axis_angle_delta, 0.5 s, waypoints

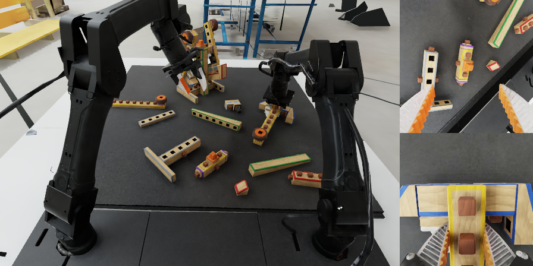R 546 -307 59, 33 -21 -92, -53 -85 1, 31. L 363 32 249, -13 -46 -88, -52 -72 46, 63. Camera -218 11 557, 77 0 -64, 1 -100 1

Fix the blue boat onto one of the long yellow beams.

right position: -0.6 0.0 -1.1; rotation: -0.04 1.00 0.00 1.8; gripper: 2.0
left position: 0.0 0.0 0.0; gripper: 6.4
